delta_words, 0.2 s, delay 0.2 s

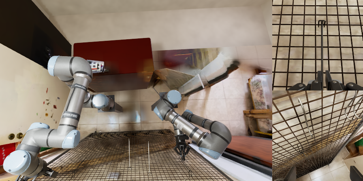R -481 806 -283, -17 89 -42, -94 -1 34, 88. L 363 1124 -308, 2 -27 -96, -100 0 -2, 11. Camera 2401, 0 98 20, 100 0 0

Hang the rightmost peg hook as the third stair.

R right 0 tipaway 0 L up 4 near 6 tipright 1 close 1
